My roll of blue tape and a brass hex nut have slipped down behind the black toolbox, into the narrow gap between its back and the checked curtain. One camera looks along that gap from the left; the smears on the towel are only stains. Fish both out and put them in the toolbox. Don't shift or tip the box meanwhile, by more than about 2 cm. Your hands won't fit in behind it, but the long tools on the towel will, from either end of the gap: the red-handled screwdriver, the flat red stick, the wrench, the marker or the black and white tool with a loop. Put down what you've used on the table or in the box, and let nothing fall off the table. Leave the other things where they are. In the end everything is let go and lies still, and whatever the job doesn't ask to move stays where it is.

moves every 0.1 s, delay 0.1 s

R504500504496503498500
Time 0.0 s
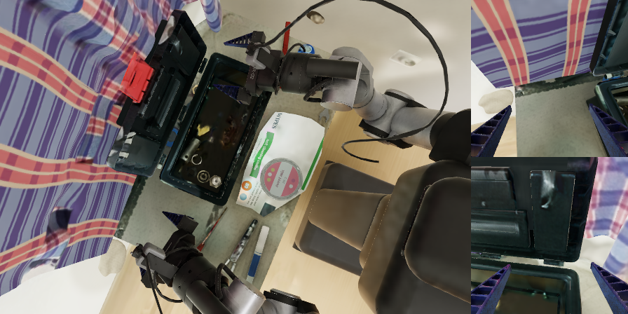C586 R488698321407530521522500597104e599716294 L450697221432559543554501584103e527705168

R508501509493506497500
R512498513490509497500e495493515
R514499515488510495500e494490520
R515498515488510494500
R515498515487511495500
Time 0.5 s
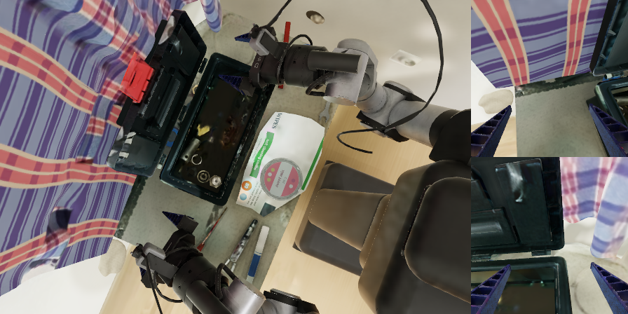C586 R494699327414542528536514592104e596713299 L450697221432559543554501584103e527705168

R514498517487511495500
R514500517487511495500e492485521
R514500517487511495500e495484524
R515502517488510494500
R513502517487510494500
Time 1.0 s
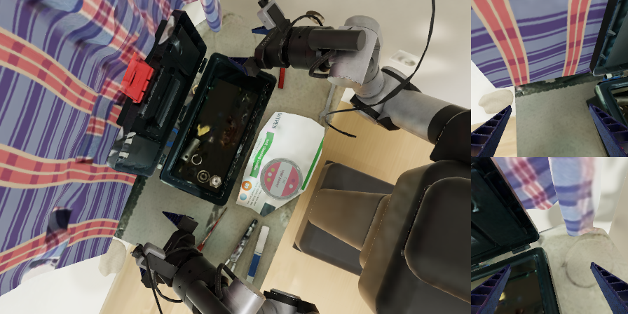C586 R502699335425558532556530577104e590707306 L450697221432559543554501584103e527705168

R512503517487511494500
R510505517487511494500e502480525
R509506517487511495500e513475535
R509509519488511494500
R507510518487511493500
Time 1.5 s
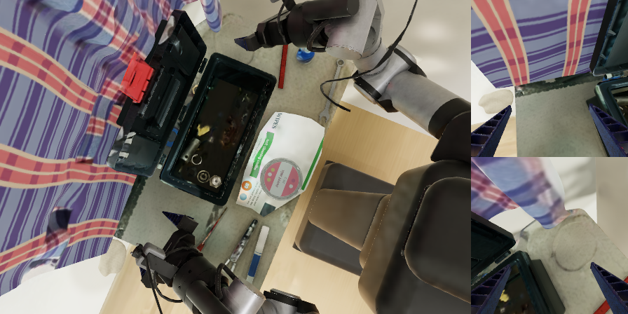C586 R508702344438572530573540555104e589697316 L450697221432559543554501584103e527705168

R506511517486511494500e502478519
R506512518487511494500
R504514518487511494500
R503513517486511494500e497479512
R504513518486511494500e499476514
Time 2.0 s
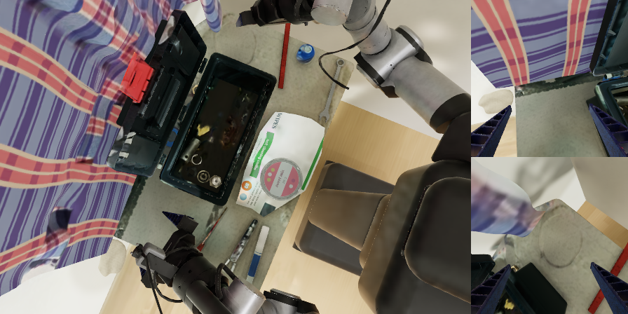C586 R510708352452585522586542528104e588688323 L450697221432559543554501584103e527705168

R505513519488510494500
R502509510492506496500
R501506508493505497500
R501507509493506497500e502482509
R502507509493506497500e504481510
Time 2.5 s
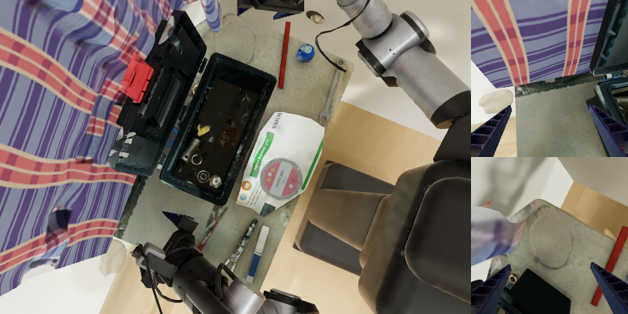C586 R512713359461591512592538509104e586680327 L450697221432559543554501584103e527705168

R504507509495505497500
R501503504497503498500
R500502503497502499500
R501503505496503498500e501487505
R501504506496504498500e501484505
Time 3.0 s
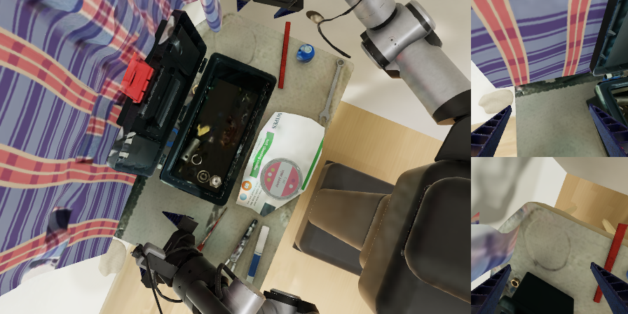C586 R512715362465594506594535499104e585674329 L450697221432559543554501584103e527705168

R503505508497504498500
R501504503497502499500
hold
hold
hold
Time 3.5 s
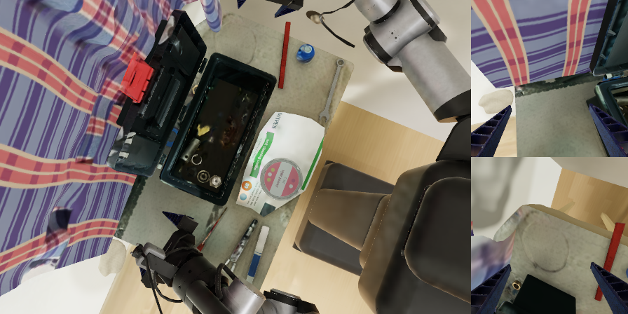C586 R513717364467594504594533494104e585670330 L450697221432559543554501584103e527705168

hold
R512508502497500501460
R524516504494499501460
R519513505497500500460
R518512504496500501460
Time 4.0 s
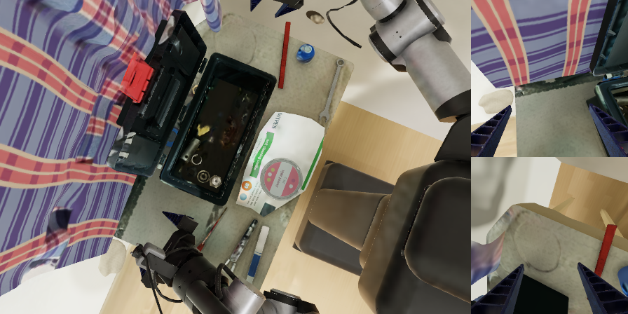C586 R518720365467594499594533494064e590672332 L450697221432559543554501584103e527705168

R524516504494499502472e524504507
R532521507493500501488e528503508
R521515505497500499500
R518514504496501500500
R520515504495500502500
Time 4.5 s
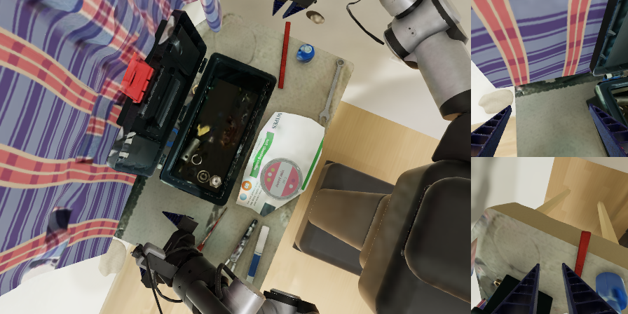C586 R528728366464593490593535492030e598674334 L450697221432559543554501584103e527705168

R523517505495501500500
R517513503496500500500
R510507502e509498503
R508508501e510499502
R508511501
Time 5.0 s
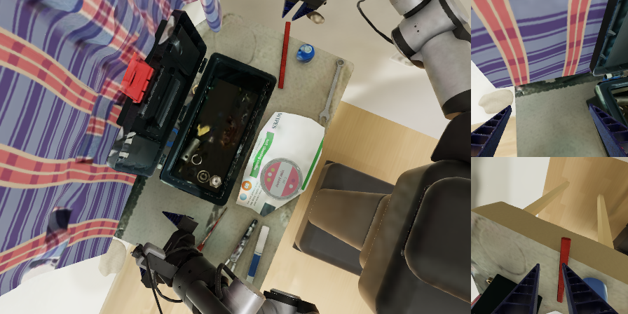C586 R536733367463592484593536491030e603675335 L450697221432559543554501584103e527705168

R508511501
R500500500500500500500
R500500500
R497493501
R498494501
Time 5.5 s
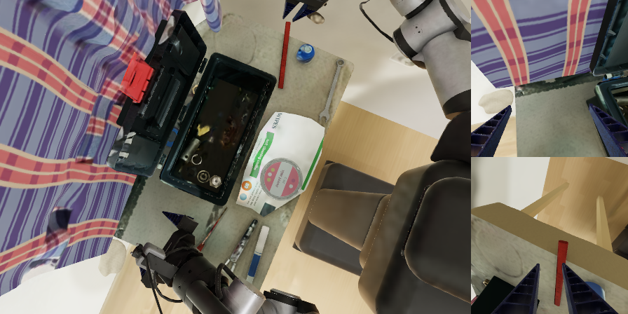C586 R536735367463592485593536492030e604675335 L450697221432559543554501584103e527705168

R500497501
hold
hold
R506509497502502499500
R509516494503503498500
R507514493
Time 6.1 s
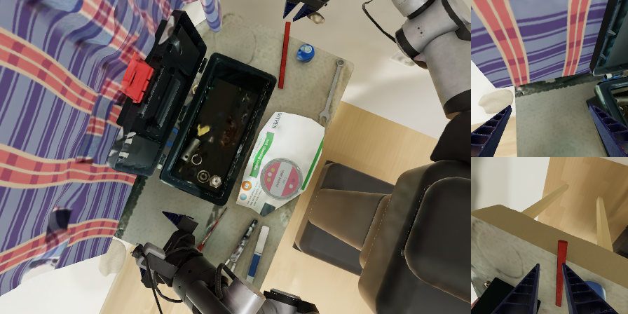C586 R537736367463592487593535490030e606676335 L450697221432559543554501584103e527705168

R502511496502500500500
R500511499
R500509498
R499507500
R498508500
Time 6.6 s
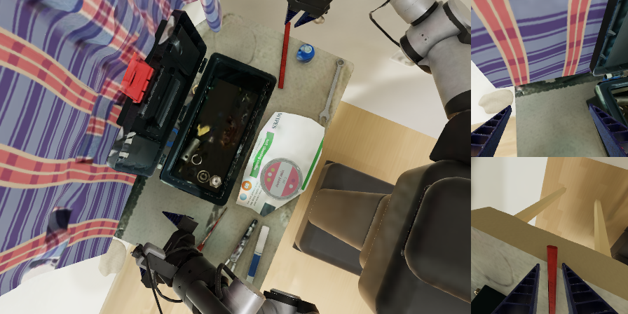C586 R538741366464593489593535490030e609680334 L450697221432559543554501584103e527705168

R497508500
R497507500
R497507501
R497508501
R497506500
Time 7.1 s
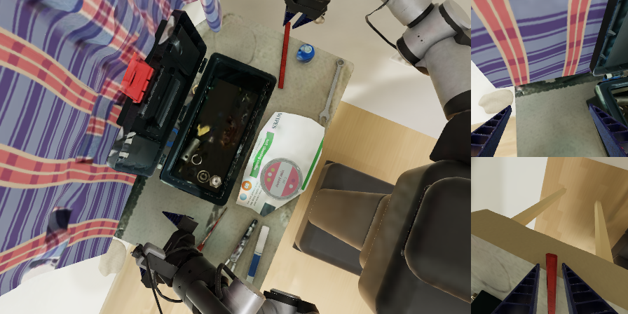C586 R537744367464593489593535490030e608681333 L450697221432559543554501584103e527705168

R498503499500501500469
R499501500500500500469
R500500499500500500484
R500500499500500500487
R500500499500500500487
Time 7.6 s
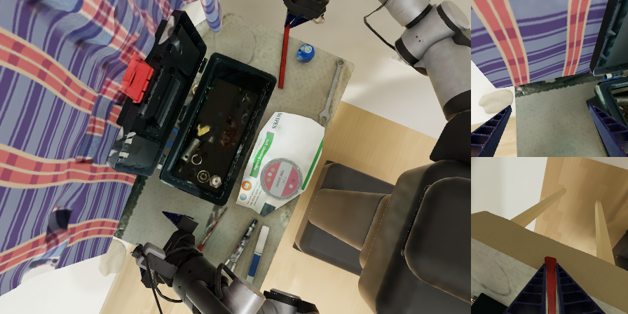C586 R537745367464593490593535489014e607681333 L450697221432559543554501584103e527705168

R499500500500500500487
hold
hold
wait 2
R500501500500500500514
R500501500500500500512
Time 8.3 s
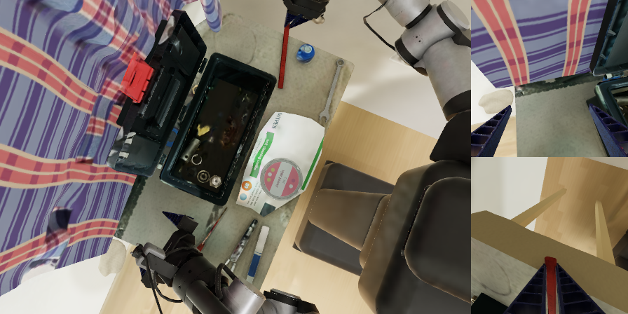C586 R537745367464593490593535490015e607681333 L450697221432559543554501584103e527705168

R500500500500500500509
hold
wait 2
R499503500
R498506499
R498504499
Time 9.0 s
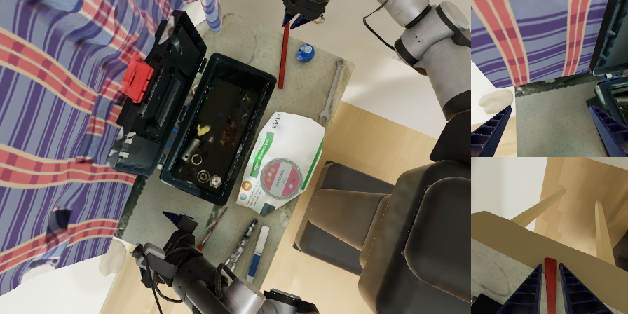C586 R537746366464593490593535490024e607681333 L450697221432559543554501584103e527705168

hold
hold
hold
hold
R500500500500500500475
R500500500500500500475
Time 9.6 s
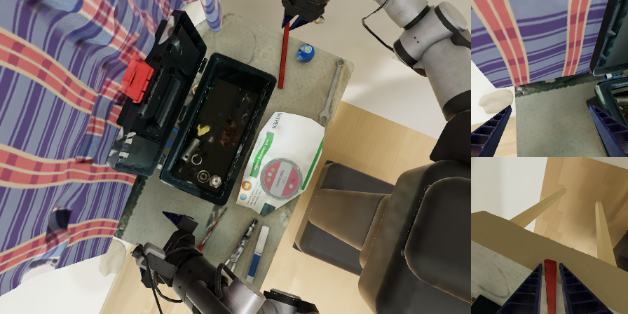C586 R536747366464593489593535490019e607682333 L450697221432559543554501584103e527705168

R500500500500500500486
R500500500500500500487
R500500500500500500487
R498485503504503500490
R496470506508507500490
R491461509512509500490
R487462509514511499490
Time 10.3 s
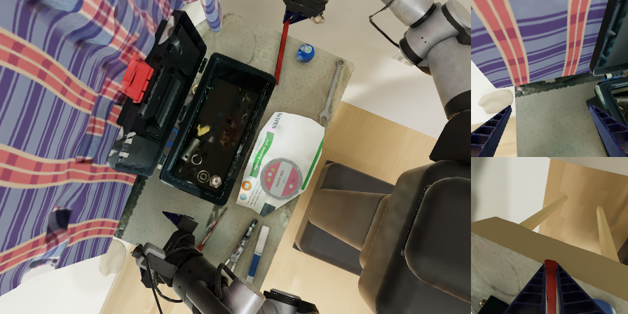C586 R535739368464593499592536484014e609681333 L450697221432559543554501584103e527705168

R481468508514511499490
R477475508513512498490
R476479508512513498490
R475479507512512498490
R476480506512512498490
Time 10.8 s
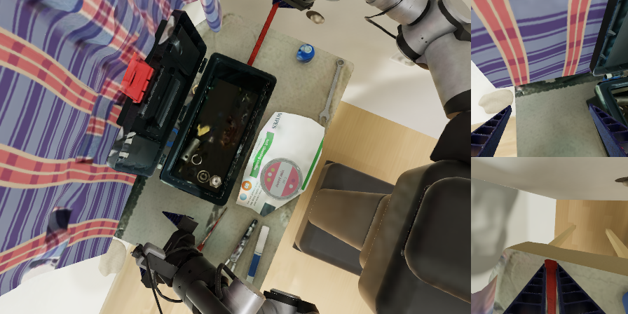C586 R525725374471591530588538470014e604677334 L450697221432559543554501584103e527705168

R475479506513512499490
R479483505511511499490
R483487504508509498490
R491493502504505499490
R497498499
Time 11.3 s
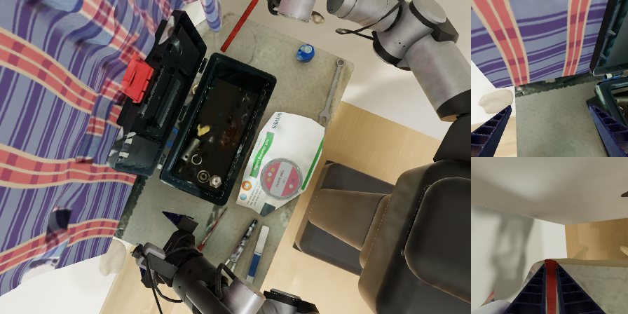C586 R515716378481583552582543461014e591674331 L450697221432559543554501584103e527705168

hold
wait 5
R492499490501499500490
R485498480502499499490
R478498473502497499490
R477497474503497500490
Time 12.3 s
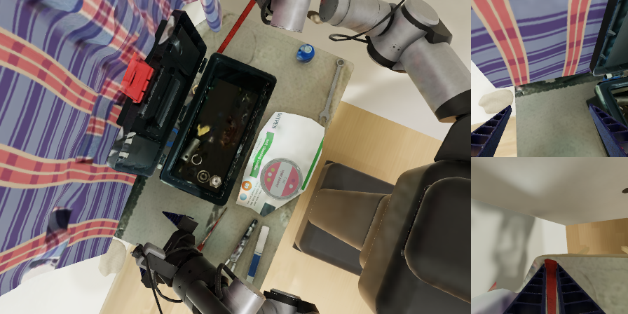C586 R511716373482582554582543462014e587674329 L450697221432559543554501584103e527705168

R477498475503496499490
R476499476502495498490
R478499478502496498490e483491492
R480499479502496498490e485491493
R482499481502496499490
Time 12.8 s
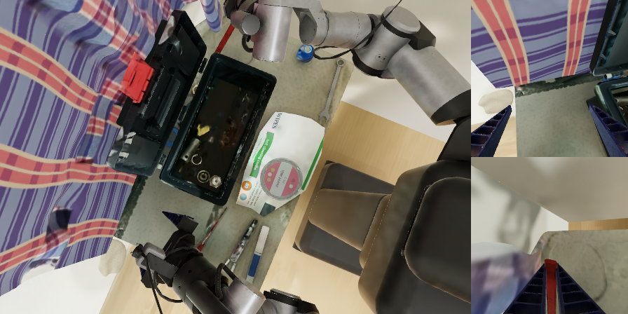C586 R500715360480580556585542469014e578673325 L450697221432559543554501584103e527705168

R483500480501496499490
R485501480501497499490
R485500480501497499490
R486502483501496499490
R487503487501495499490
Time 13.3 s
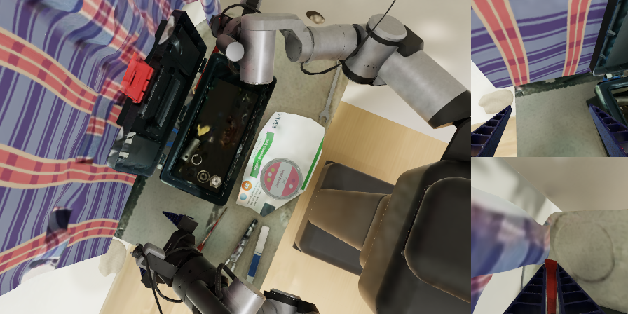C586 R492715350478579556588542476014e571672320 L450697221432559543554501584103e527705168

R488506491501495500490e497495499
R488507493501495500490e499495501
R493506496501496500490
R495507495501498501490
R500502498503500500490
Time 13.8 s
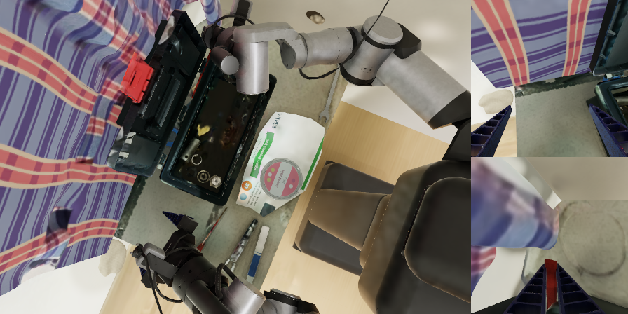C586 R487718346473578556589542483014e569671319 L450697221432559543554501584103e527705168

R505496502505502498490
R508492505505504497490
R507493505505504497490
R510496509504506498490
R514499511502508499490e501492504
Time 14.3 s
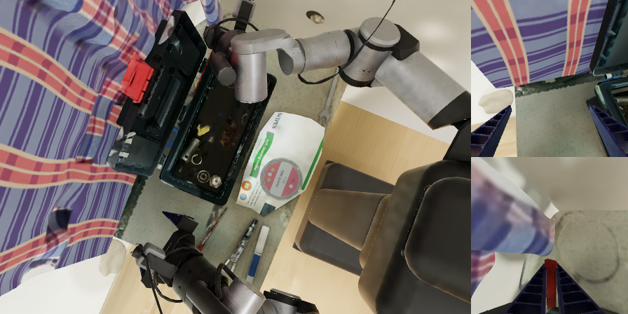C586 R490716348479574563589541481014e568671318 L450697221432559543554501584103e527705168

R515500515500508500490e505491507
R515500519500507500490
R518503516498511500490
R521505513497514500490
R520503506497517500490
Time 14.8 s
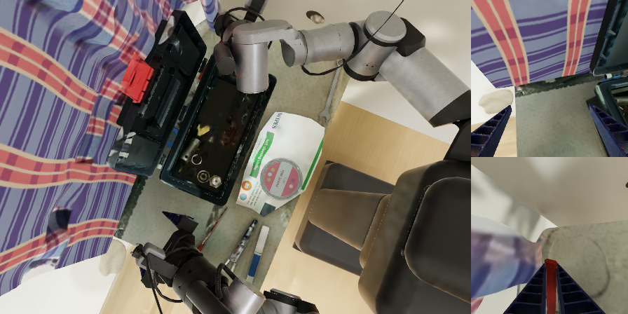C586 R498716356490575565585541466014e570669320 L450697221432559543554501584103e527705168

R520503501498518499490
R518502497498518500490e491491494
R519502497498519500490e492489495
R519500499499519499490
R519502495498518500490
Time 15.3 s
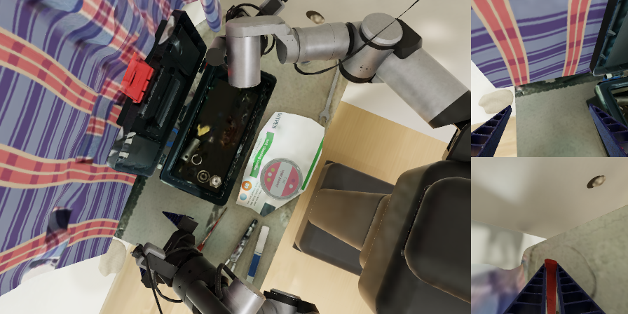C586 R509718356512578562568539438014e567666318 L450697221432559543554501584103e527705168

R521502494497518500490
R524499499499518500490
R526500502499513500490
R527500506500508500490
R526500508500504501490
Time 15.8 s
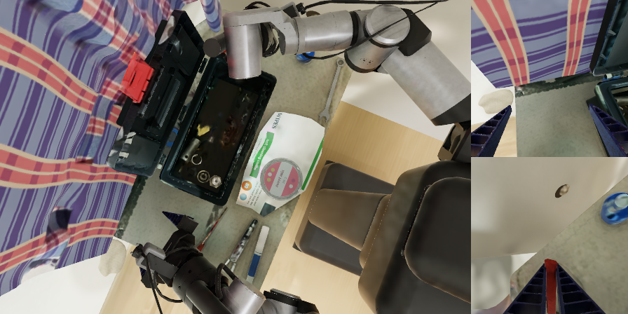C586 R521719354528580552546536419014e568658320 L450697221432559543554501584103e527705168

R522501507
R518502506
R510501502e508487506
R503499505499497502490e511482507
R499495510499495504490
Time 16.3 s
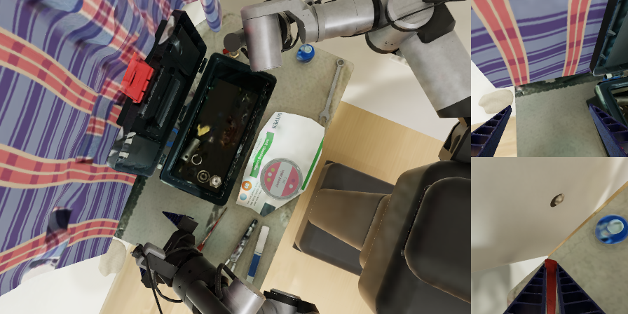C586 R529720357528581551545536418014e577655327 L450697221432559543554501584103e527705168

R500495509499495504490
R499498504499496503490
R499499503499497503490
R499498504498496503490e510486504
R499497506498495503490e511484505
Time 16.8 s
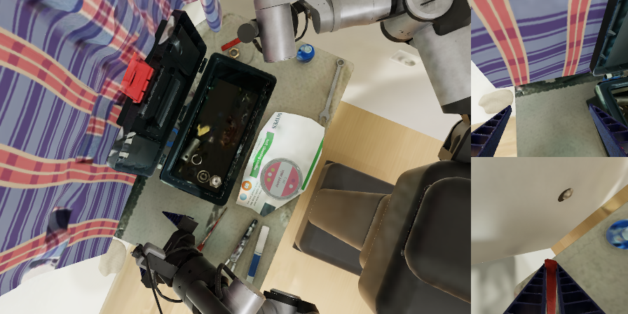C586 R529718360519584551548537421014e583651331 L450697221432559543554501584103e527705168

R499495508499495503490
R499498504499497502490
hold
hold
hold
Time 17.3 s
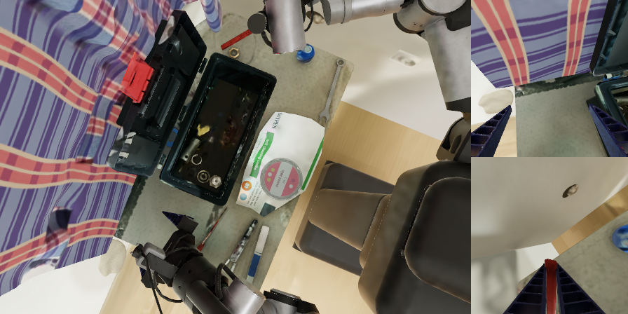C586 R529717363514585551551538423014e587646333 L450697221432559543554501584103e527705168

hold
R502502502499495501490
R504504504497491502490
R506507507496487503490
R506508507496484504490
R509509507496483503490
R508509507495483503490
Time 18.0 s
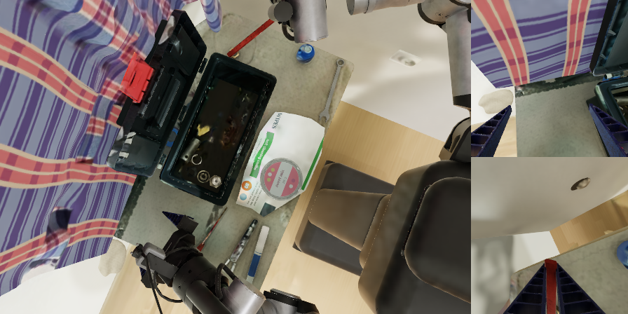C586 R531720366498588547566536434014e599645336 L450697221432559543554501584103e527705168

R508509508495484503490
R508508509496484504490
R508508508496483504490
R509508508496484503490
R508510507495485503490
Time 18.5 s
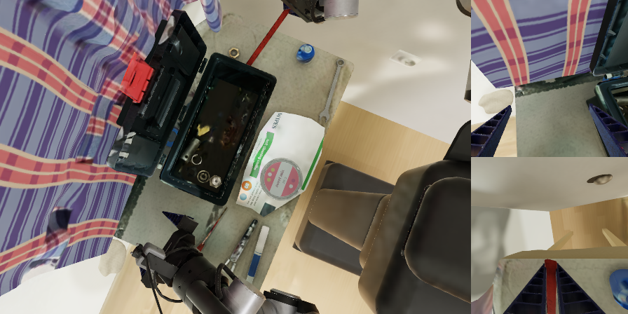C586 R534724369479591535582536456014e613642338 L450697221432559543554501584103e527705168

R507512507494485503490
R505516503493485502490
R504518500492486501490
R502520496492486501490
R500520495492487502490
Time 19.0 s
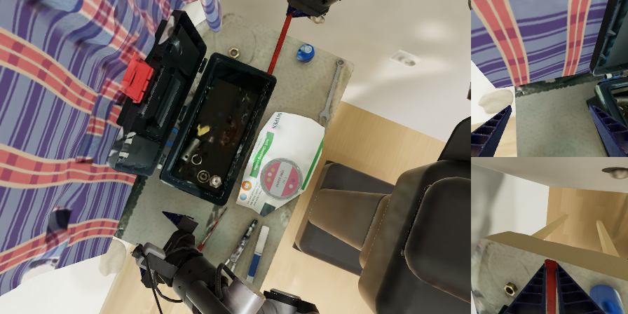C586 R536732368467593514591535478014e617643338 L450697221432559543554501584103e527705168

R500519496492489501490
R501517497493491500490
R500515499495495500490
R501513501497498500490
R501511501498499500490
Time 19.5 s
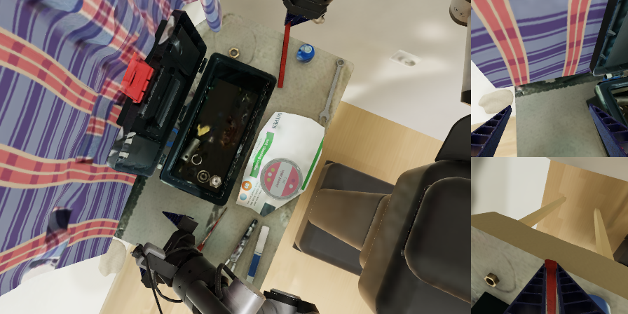C586 R536741366465594497593535491014e612651339 L450697221432559543554501584103e527705168

R501506500
R500505500498500500490
R500506500
R501508500
R500508500499500501490
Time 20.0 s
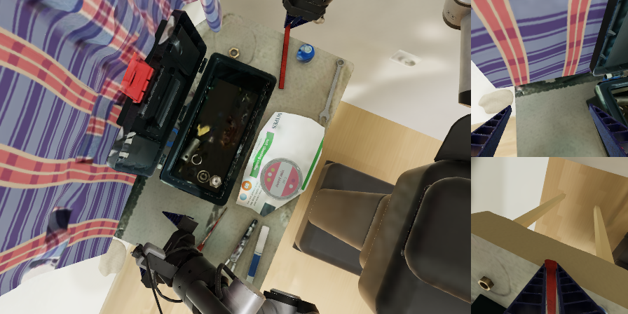C586 R537744366465593494593535491014e611654339 L450697221432559543554501584103e527705168

R500507500498500501490
R500504501499500500515
R500501501500500499515
R499500500500500500512
R500501500
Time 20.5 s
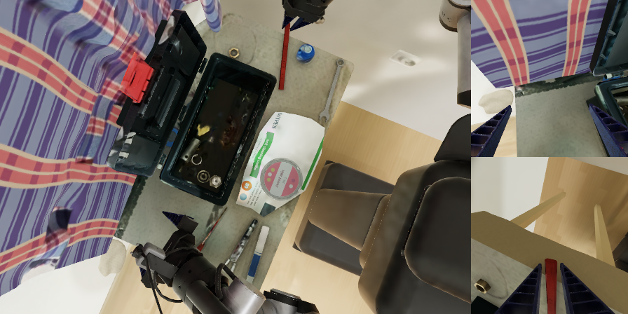C586 R537746366464593493593535491027e610656339 L450697221432559543554501584103e527705168

R500501500
hold
hold
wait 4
R504486498501499500517
R507473494501498500517
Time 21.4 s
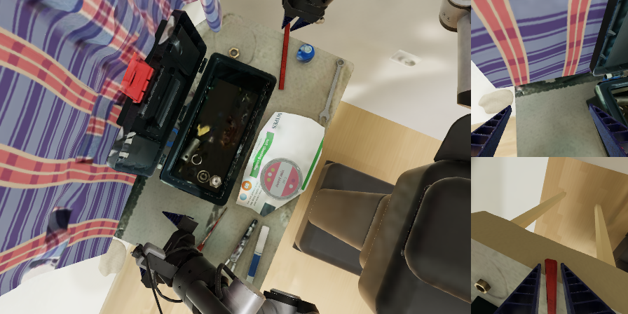C586 R537746365464593493593535491031e610655339 L450697221432559543554501584103e527705168

R500477493506493502509
R492488492510488504500
R488493491510486504500
R488493493511486504500
R487493493511486504500
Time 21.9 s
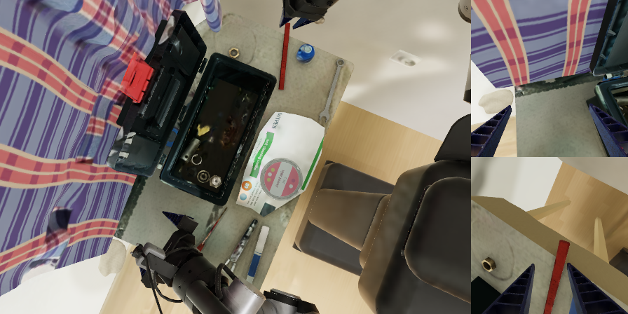C586 R535738363460592500591540511043e616648339 L450697221432559543554501584103e527705168

R489493493511486504500
R489493493511486504500
R489494493511486504500
R488494493511486504500
R489494493511486504500
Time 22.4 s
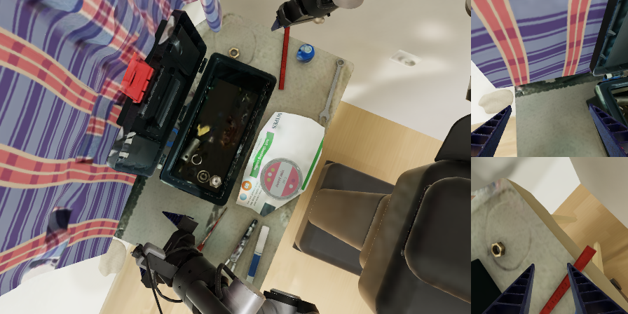C586 R528734360452587508581541542043e617645339 L450697221432559543554501584103e527705168

R489494493511486504500
R489495493511486503500
R488496492511486504500
R487497491511486504500
R488500491511486503500
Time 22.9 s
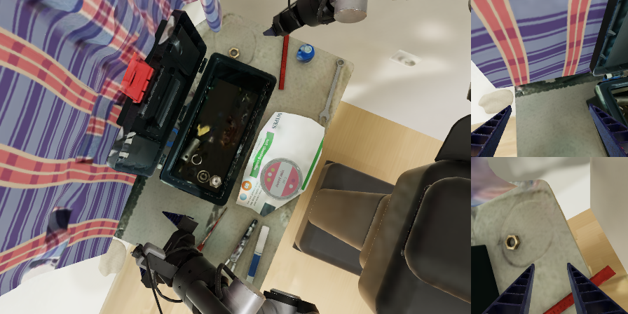C586 R521731357443581512564535569044e618644338 L450697221432559543554501584103e527705168

R487502490511486504500
R486503489511486504500
R487505489511486503500
R486504488510486503500
R486505489510486504500
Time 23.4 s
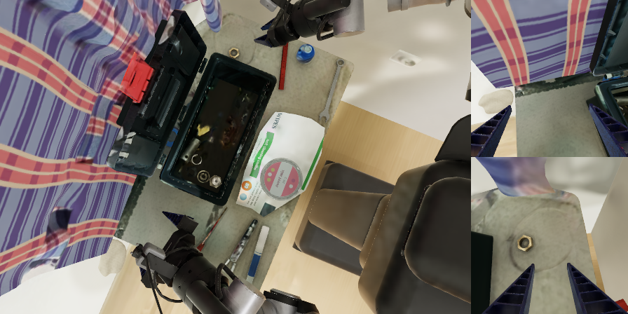C586 R513731353434574513542521588044e617646339 L450697221432559543554501584103e527705168

R486505490511486504500
R488505489511487503500
R486505488510487503500
R486507489509488503500e496516500
R492506495505493502500e499512500
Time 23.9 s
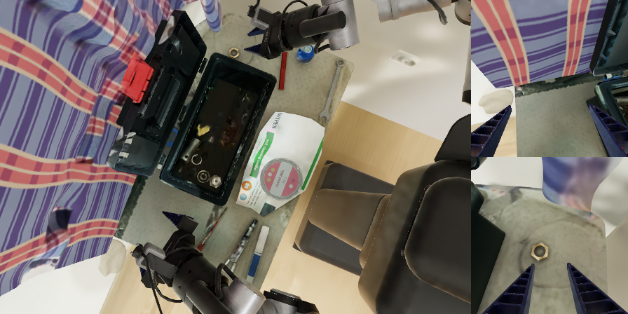C586 R505732348426566510517504598044e614651339 L450697221432559543554501584103e527705168

R495506497
R494507498501499500500
R495509497
R496507499
R497506498501500500500
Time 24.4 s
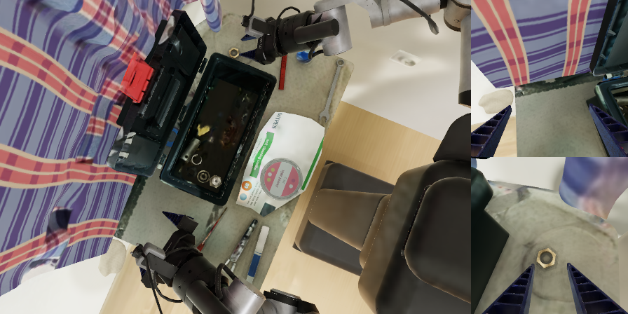C586 R501736346424565508512501599044e612656339 L450697221432559543554501584103e527705168

R497506498
R497507498
R497506499500499500500
R499503500
hold
